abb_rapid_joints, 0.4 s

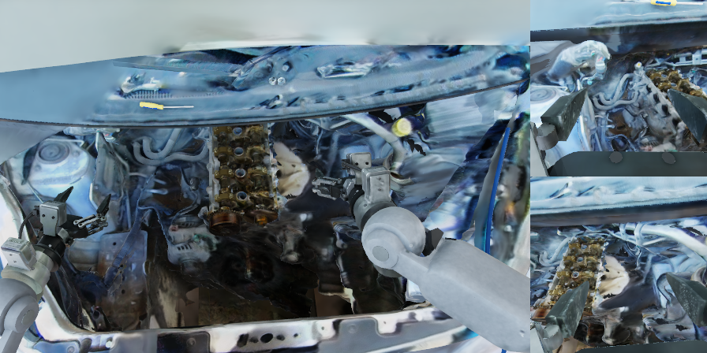R joints -80 -28 65 123 142 -22 43, 546 -219 1116, 81 12 -58, 14 -99 -1, 88. L joints 79 -15 -62 -124 -87 34 -10, 537 323 1091, 91 -27 -30, -28 -96 1, 88. Camera 49 -42 1960, 50 -2 -87, -7 -100 -1
T_ROB_R: MoveAbsJ [-79.5,-28.0,64.9,123.4,142.1,-21.9,43.1], vmax, fine, tool0;
T_ROB_R: g_MoveTo 88.2;
T_ROB_L: MoveAbsJ [79.0,-14.9,-62.2,-124.4,-86.6,33.8,-10.3], vmax, fine, tool0;
T_ROB_L: g_MoveTo 88.2;

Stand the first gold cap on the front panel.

T_ROB_L: MoveAbsJ [77.1,-3.0,-55.7,-125.7,-99.0,27.7,-20.5], vmax, fine, tool0;
